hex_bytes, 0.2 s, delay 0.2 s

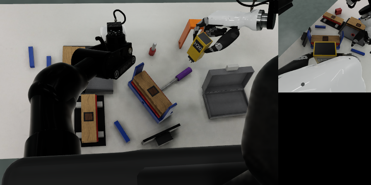R 274 657 447, -59 65 -48, -63 0 78, 39, tips -36 115 223, -30 170 204, -40 120 159, -60 125 150, -80 130 142. L 72 840 538, 50 86 9, -28 6 96, 88, tips 34 88 227, 23 195 200, 41 123 159, 61 128 151, 82 134 144. Camera 879, 13 91 40, 99 -14 0

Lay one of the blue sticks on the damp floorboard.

800800800800800800FFF8008008008008008008008008008008008008008008008427F987E8028047FE02B800800800800800800800800800800800800800800800
